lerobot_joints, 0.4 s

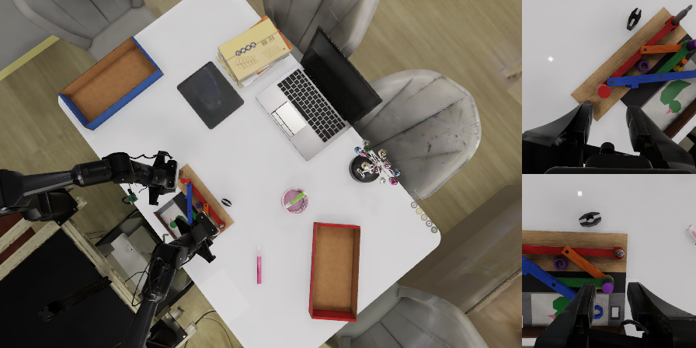R joints 33 100 -72 -13 49 44, 333 -106 92, 28 -2 -96, 3 -100 3, 34. L joints -26 108 -78 -13 50 26, 356 84 93, 21 -30 -93, -74 -67 5, 36. Camera 533 -142 1063, 6 7 -100, 77 -64 0
{"right_j1.pos": 33.4, "right_j2.pos": 99.7, "right_j3.pos": -72.4, "right_j4.pos": -13.4, "right_j5.pos": 49.3, "right_j6.pos": 43.5, "right_grip.pos": 38, "left_j1.pos": -26.0, "left_j2.pos": 108.4, "left_j3.pos": -78.2, "left_j4.pos": -12.9, "left_j5.pos": 50.1, "left_j6.pos": 26.1, "left_grip.pos": 41}

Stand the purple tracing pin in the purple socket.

{"right_j1.pos": 33.4, "right_j2.pos": 99.7, "right_j3.pos": -72.4, "right_j4.pos": -13.4, "right_j5.pos": 49.3, "right_j6.pos": 43.5, "right_grip.pos": 39, "left_j1.pos": -27.2, "left_j2.pos": 112.2, "left_j3.pos": -77.5, "left_j4.pos": -11.3, "left_j5.pos": 40.5, "left_j6.pos": 25.6, "left_grip.pos": 41}
